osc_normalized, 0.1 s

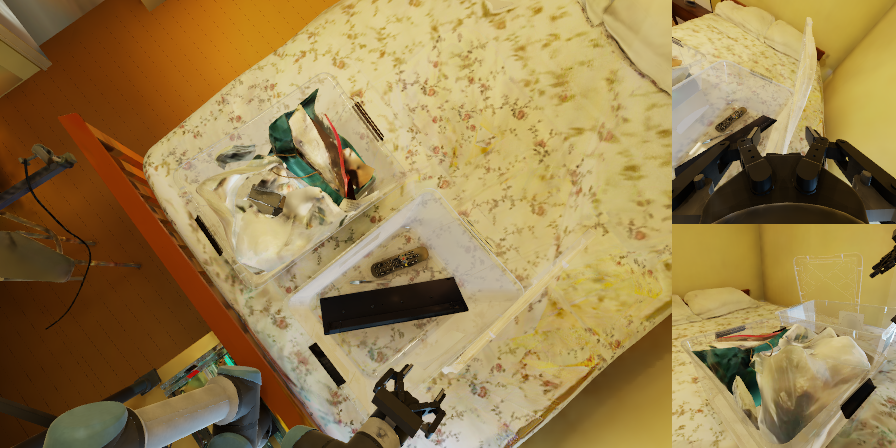R 501 -80 430, 77 -2 -64, 28 -89 37, 70. Camera 474 206 1301, 8 11 -99, 81 -58 0

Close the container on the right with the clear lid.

[0.020, -0.044, -0.009, 0.031, -0.029, -0.046, -0.65]
